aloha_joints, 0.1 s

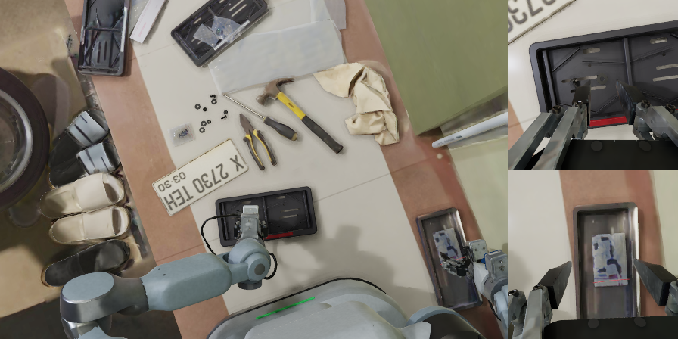R joints -137 67 62 103 30 -21 -20, 2 -495 109, 33 -4 -94, -12 -99 0, 75. L joints 17 -63 81 -100 -104 5 -62, 281 4 68, 30 -10 -95, -34 -94 -1, 30. Camera 279 -23 1435, 10 -2 -99, -35 -94 -1
[0.298, -1.107, 1.415, -1.749, -1.811, 0.083, -1.076, 0.29, -2.390, 1.164, 1.076, 1.792, 0.526, -0.365, -0.341, 0.74]

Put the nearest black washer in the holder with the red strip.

[0.247, -1.069, 1.387, -1.877, -1.856, 0.104, -1.156, 0.29, -2.390, 1.164, 1.076, 1.792, 0.526, -0.365, -0.341, 0.74]
